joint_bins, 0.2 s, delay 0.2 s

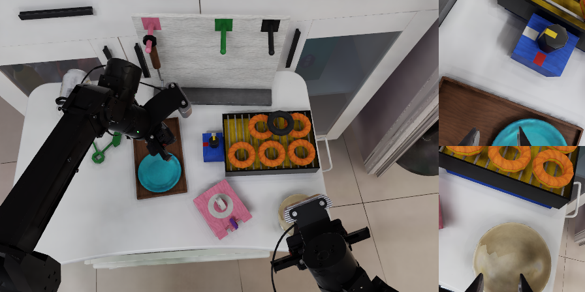R joints 45 61 52 -38 21 15, 263 -148 115, 66 12 -74, 32 -94 13, 27. L joints -15 119 118 -62 20 41, 457 123 88, 17 -43 -89, -85 -52 9, 32. Camera 158 12 761, 38 0 -93, 1 -100 0

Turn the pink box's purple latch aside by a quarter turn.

130 159 164 100 114 128 76 133 125 125 127 116 106 91
